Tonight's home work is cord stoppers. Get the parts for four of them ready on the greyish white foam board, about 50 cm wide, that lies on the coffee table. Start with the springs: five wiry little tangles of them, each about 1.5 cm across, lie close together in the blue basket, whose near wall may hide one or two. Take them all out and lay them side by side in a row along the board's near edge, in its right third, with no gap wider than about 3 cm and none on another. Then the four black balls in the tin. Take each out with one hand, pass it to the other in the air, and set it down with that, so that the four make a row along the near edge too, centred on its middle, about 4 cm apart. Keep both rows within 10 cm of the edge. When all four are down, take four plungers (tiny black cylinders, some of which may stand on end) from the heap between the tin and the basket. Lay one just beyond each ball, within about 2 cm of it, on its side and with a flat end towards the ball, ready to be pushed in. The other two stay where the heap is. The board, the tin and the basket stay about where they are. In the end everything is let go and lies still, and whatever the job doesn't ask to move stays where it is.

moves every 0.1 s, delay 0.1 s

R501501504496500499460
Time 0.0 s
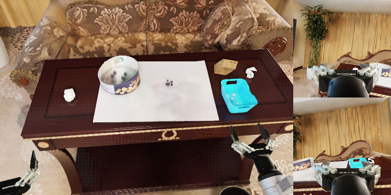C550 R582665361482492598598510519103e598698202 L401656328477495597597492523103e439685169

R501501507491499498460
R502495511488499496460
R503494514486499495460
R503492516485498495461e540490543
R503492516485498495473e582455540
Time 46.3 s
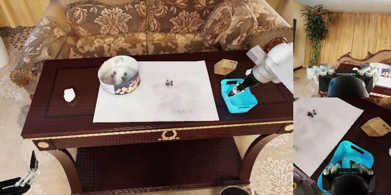C550 R588687412476592531579501561025e593586305 L401656328477495597597492523103e439685169

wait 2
R498505502
R498508504
R498509504
R498506503
R499505503
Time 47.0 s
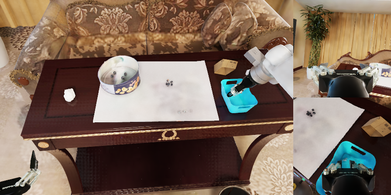C550 R587690413476592531579501561025e593588306 L401656328477495597597492523103e439685169

R500507502
R499508502
R499506501
R499503501500500501476
R500501501500501501476
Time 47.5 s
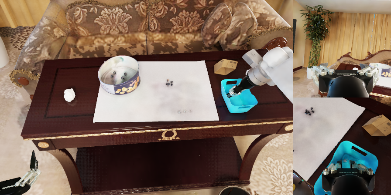C550 R587692414476592531579501561020e592590307 L401656328477495597597492523103e439685169

R500501500500501500485
R501501500500500500485
R501501499499500500485
hold
hold
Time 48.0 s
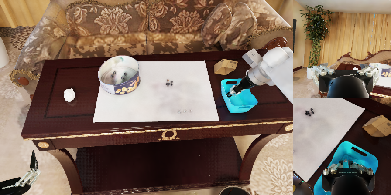C550 R587692414475592531580501560016e592590307 L401656328477495597597492523103e439685169

hold
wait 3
R502486497
R504472495
R504452494
R505443491
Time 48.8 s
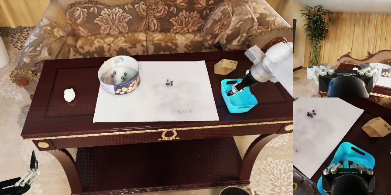C550 R588686413476592530580502561016e592586305 L401656328477495597597492523103e439685169

R491457489
R477475486
R469489482
R466496484
R465504486
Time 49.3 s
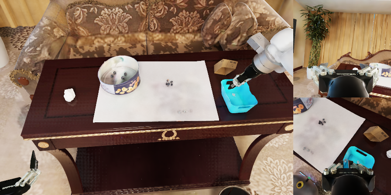C550 R581671406476592531580501560016e591572297 L401656328477495597597492523103e439685169

R463509484
R474506489
R475507489
R472511488e489491496
R465514485e487491497
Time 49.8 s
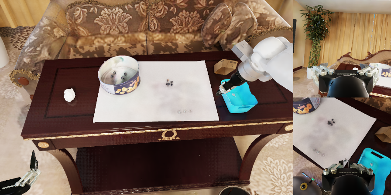C550 R567675400476592531580501560016e588567295 L401656328477495597597492523103e439685169

R478509489
R480512490
R478514492
R476516489
R482514492
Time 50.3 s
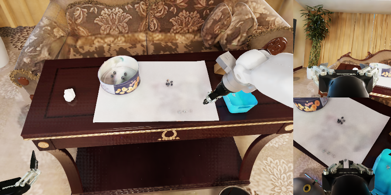C550 R556681395476592531580501560016e584565294 L401656328477495597597492523103e439685169

R487511494
R492510496
R495510498
R497510499
R496509499e507505502
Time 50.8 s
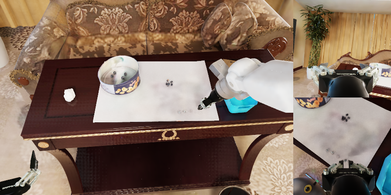C550 R552687392476592530580501560016e583566295 L401656328477495597597492523103e439685169

R496508499e508505502
R497507498
R498507499
R498505500
R498503500501500500514
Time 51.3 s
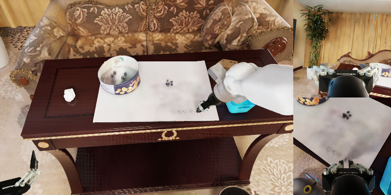C550 R551691392476592530580501560016e584568297 L401656328477495597597492523103e439685169

R498500500501500500507
R498499499500500501505
R498499500
hold
R499499500
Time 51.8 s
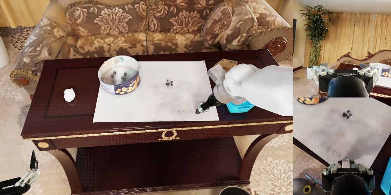C550 R551692392476592531580501560023e585568297 L401656328477495597597492523103e439685169

R499499500
R499499500
R498499500
R498499500
R498499500
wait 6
R503485502
R506470503
R524462511504507498500
R541464517507514497500
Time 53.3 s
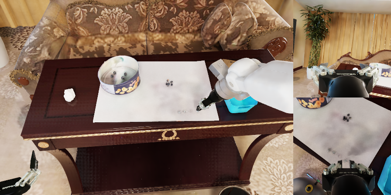C550 R553684393476592532581501559023e586566294 L401656328477495597597492523103e439685169

R543475514506514497500
R536483511504511498500
R533487510503510498500
R525491508503508498500
R526492509503508498500
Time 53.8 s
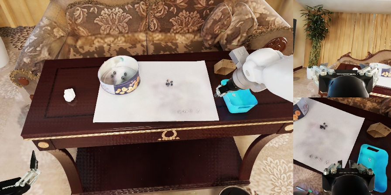C550 R570673400487589544591493541023e589561289 L401656328477495597597492523103e439685169

R531493510504509498500
R537491513505510498500
R526493509503507499500
R526497510503508498500
R532500513504511498500
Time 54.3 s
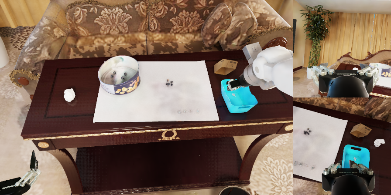C550 R583670405496586551596489526023e592562288 L401656328477495597597492523103e439685169

R537503513505511498500
R526516512501507500500
R513526509497503502500
R507529508496500503500e510524516
R505522508497500503500e511521512
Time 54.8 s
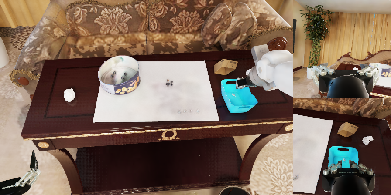C550 R594676412502585553598489514023e593567293 L401656328477495597597492523103e439685169

R504515506
R501512505
R500511503499500501500
R500511502
R501509503498500501500
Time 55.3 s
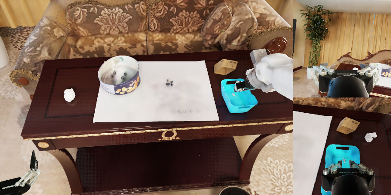C550 R595683414499586551599492514023e595573297 L401656328477495597597492523103e439685169

R500509502
R501508503
R499508502499500501500
R499506502
R500503501
